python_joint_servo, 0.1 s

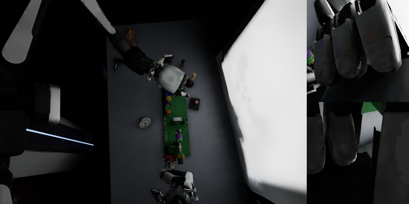R joints -29 -64 79 14 -31 -28, 399 -198 62, -43 74 -51, -71 6 70, 15, tips 33 92 68, 35 51 73, 22 72 5, 35 72 -11, 50 70 -24. L joints 36 -59 58 -14 -34 100, 494 144 136, 9 -39 -92, 70 -62 34, 92, tips 28 -133 75, 33 -13 79, 19 -71 12, 34 -70 -2, 41 -78 -26. Camera 358 -130 866, 3 29 -96, 99 -11 0
right.servo_j([-0.506, -1.115, 1.383, 0.253, -0.548, -0.482])
right.gripper.move(0.015)
right.move_thumb(0.033, 0.092, 0.068)
right.move_index(0.035, 0.051, 0.073)
right.move_middle(0.022, 0.072, 0.005)
right.move_ring(0.035, 0.072, -0.011)
right.move_little(0.050, 0.070, -0.024)
left.servo_j([0.630, -1.031, 1.010, -0.244, -0.598, 1.749])
left.gripper.move(0.092)
left.move_thumb(0.028, -0.133, 0.075)
left.move_index(0.033, -0.013, 0.079)
left.move_middle(0.019, -0.071, 0.012)
left.move_ring(0.034, -0.070, -0.002)
left.move_little(0.041, -0.078, -0.026)

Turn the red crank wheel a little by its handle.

right.servo_j([-0.507, -1.111, 1.380, 0.257, -0.546, -0.482])
right.gripper.move(0.000)
left.gripper.move(0.094)
left.move_thumb(0.028, -0.132, 0.075)
